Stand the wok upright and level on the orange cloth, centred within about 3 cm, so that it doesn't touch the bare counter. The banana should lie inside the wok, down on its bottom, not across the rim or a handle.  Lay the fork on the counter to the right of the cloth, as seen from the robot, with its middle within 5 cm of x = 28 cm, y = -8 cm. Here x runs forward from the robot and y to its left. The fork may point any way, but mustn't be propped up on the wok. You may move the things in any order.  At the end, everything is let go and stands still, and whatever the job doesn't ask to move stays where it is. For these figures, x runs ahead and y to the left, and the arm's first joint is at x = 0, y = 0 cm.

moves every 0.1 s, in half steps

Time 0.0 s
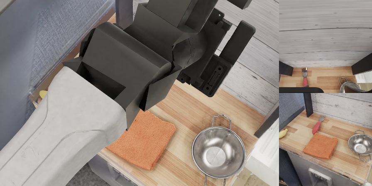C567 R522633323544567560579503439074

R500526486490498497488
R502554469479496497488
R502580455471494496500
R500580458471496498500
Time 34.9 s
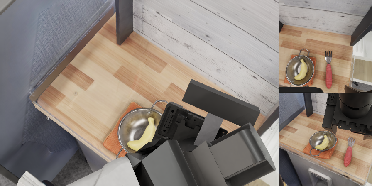C567 R522661291520579557591507459074

R515474504503498492500
R510482503
R511482505501500494500
R511482505
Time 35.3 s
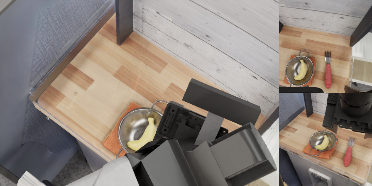C567 R523660291521579558591506459074

R511482505
R508486503
R504492501
hold
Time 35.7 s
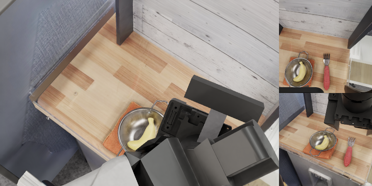C567 R524658291522578558591505459074

hold
hold
hold
hold
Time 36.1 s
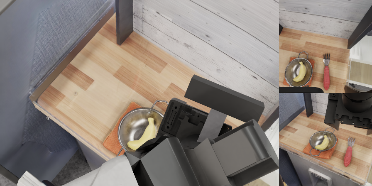C567 R524658291522578558591504459074

hold
hold
hold
hold
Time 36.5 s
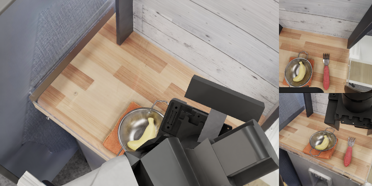C567 R524658291523578558591504459074

hold
hold
hold
hold
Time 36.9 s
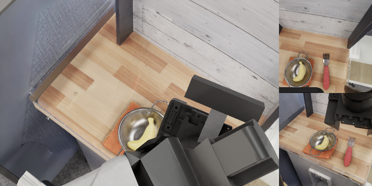C567 R524658291523578558591504459074

done
